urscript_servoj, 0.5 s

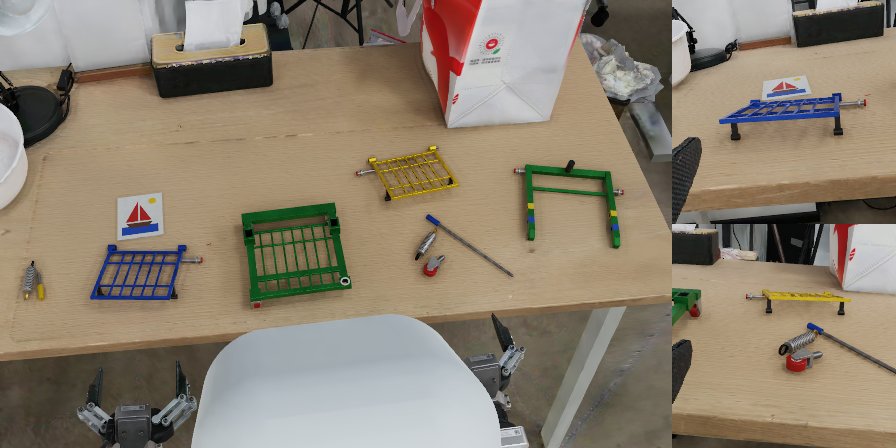R joints -103 86 32 132 1 -1 3, 419 -223 106, 100 1 -2, 1 -100 6, 98. L joints 103 -87 -32 -132 0 1 -1, 413 224 97, 100 0 -5, 0 -100 -6, 98. Camera -122 22 1037, 62 -8 -78, -13 -99 0
servoj([-1.7929, 1.4984, 0.5660, 2.2998, 0.0176, -0.0141, 0.0449]) # right
rq_move(0) # right
servoj([1.8052, -1.5203, -0.5549, -2.3037, -0.0022, 0.0147, -0.0180]) # left
rq_move(0) # left

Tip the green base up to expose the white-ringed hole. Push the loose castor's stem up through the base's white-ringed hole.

servoj([-1.7218, 1.2383, 0.6476, 2.3391, 0.0804, -0.2399, -0.0367]) # right
rq_move(5) # right
servoj([1.6859, -1.2845, -0.5548, -2.3685, -0.0706, 0.3208, 0.0702]) # left
rq_move(57) # left
